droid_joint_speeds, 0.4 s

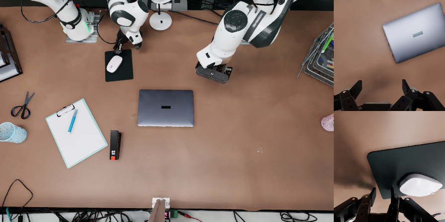R joints 27 20 43 -149 -39 123 16, 135 -288 18, 14 -56 -82, 99 3 15, 37. L joints -33 -1 -2 -129 -1 128 -14, 420 225 224, 0 0 -100, -36 -93 0, 88. Camera 858 28 1039, -31 0 -95, -1 100 0

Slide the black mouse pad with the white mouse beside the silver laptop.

[-0.03, 0.02, -0.05, 0.04, -0.05, -0.01, -0.05, 0.58, 0.00, 0.01, 0.00, 0.00, 0.00, 0.00, 0.00, 0.00]
